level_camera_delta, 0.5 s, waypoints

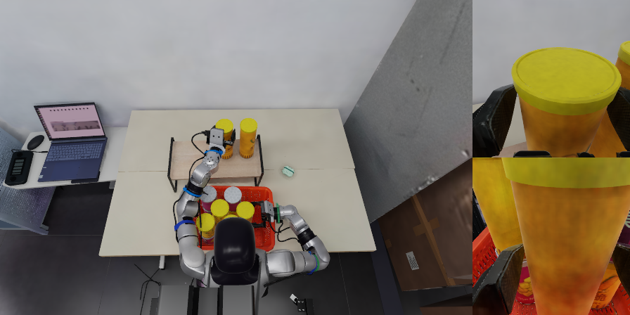R 45 1029 333, -99 12 -3, -3 0 100, 69. L -40 846 626, 26 6 96, 96 0 -26, 72. Camera 1174, 1 86 51, 100 -1 0

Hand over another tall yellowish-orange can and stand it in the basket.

R499503500500500500507 L501496499501500500482
